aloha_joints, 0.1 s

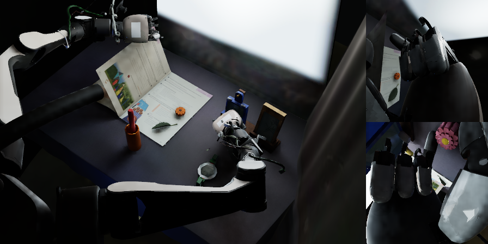R joints -40 -79 93 -38 26 -56, 521 -155 15, -3 6 -100, -64 -77 -3, 35, tips 22 98 75, 23 38 82, 9 71 10, 26 66 -2, 39 65 -17. L joints 39 -72 124 52 -65 55, 648 297 181, 40 -11 -91, 43 -85 30, 27, tips 37 -90 76, 35 -33 80, 25 -66 19, 40 -65 2, 52 -63 -12. Camera -208 -462 1119, 51 36 -79, 58 -82 0
[0.674, -1.258, 2.170, 0.906, -1.127, 0.963, 0.29, 0.037, -0.090, 0.076, 0.035, -0.033, 0.080, 0.025, -0.066, 0.019, 0.040, -0.065, 0.002, 0.052, -0.063, -0.012, -0.695, -1.375, 1.632, -0.669, 0.457, -0.977, 0.38, 0.022, 0.098, 0.075, 0.023, 0.038, 0.082, 0.009, 0.071, 0.010, 0.026, 0.066, -0.002, 0.039, 0.065, -0.017]

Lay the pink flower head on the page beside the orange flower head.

[0.674, -1.258, 2.170, 0.906, -1.127, 0.963, 0.26, 0.037, -0.091, 0.076, 0.035, -0.032, 0.081, 0.025, -0.066, 0.019, 0.040, -0.065, 0.002, 0.052, -0.063, -0.012, -0.695, -1.375, 1.632, -0.669, 0.457, -0.977, 0.29, 0.022, 0.097, 0.075, 0.023, 0.039, 0.082, 0.009, 0.071, 0.010, 0.026, 0.066, -0.002, 0.039, 0.065, -0.017]
